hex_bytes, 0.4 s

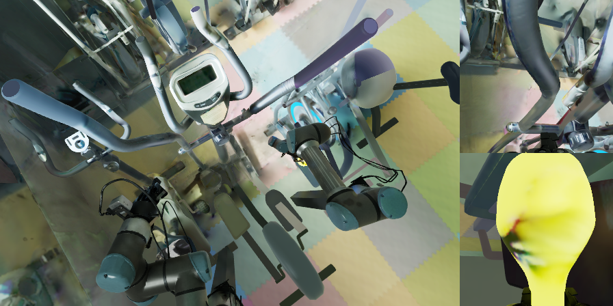R 573 1686 282, 89 29 -34, 37 -5 93, 31. L -238 754 44, 4 71 70, 84 -40 36, 0. Camera 2074, 0 98 19, 100 0 0

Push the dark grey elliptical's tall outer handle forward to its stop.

7FC801803800800800FFED648605139478EC94AFFF
